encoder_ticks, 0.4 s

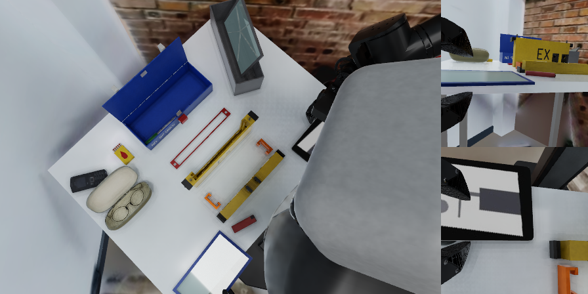R joints 77 -88 -26 -141 -7 36 43, 109 -280 19, -22 24 -94, 97 7 -21, 63. L joints 60 44 -32 -83 -61 12 77, -2 270 16, 91 -38 -16, -18 -1 -98, 53. Camera 183 100 854, 13 -14 -98, -72 -69 0
2922,1052,1754,447,1967,2457,2533,63,2729,2544,1683,1103,1352,2188,2923,53

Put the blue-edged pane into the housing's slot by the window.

2922,1052,1754,447,1967,2457,2533,63,2749,2559,1692,1065,1356,2197,2909,49
